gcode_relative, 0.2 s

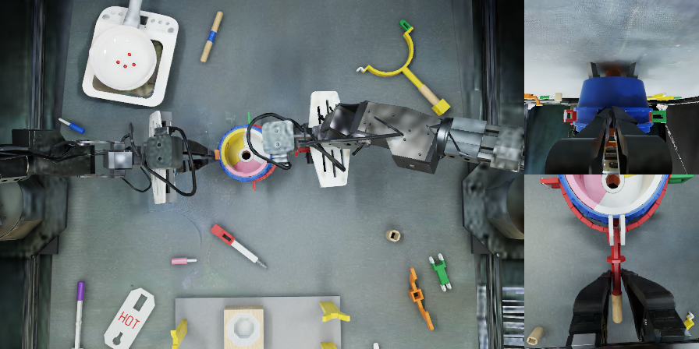R 97 -81 58, -3 27 -96, 100 8 -1, 11. L 82 92 63, 6 -86 -50, 100 8 -1, 0. Camera 0 7 849, 7 0 -100, 0 -100 0

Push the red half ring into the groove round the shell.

T1 G91 G1 X0.6 Y1.9 Z1.5 A-0.2 B0.1 C0.0 S0.0
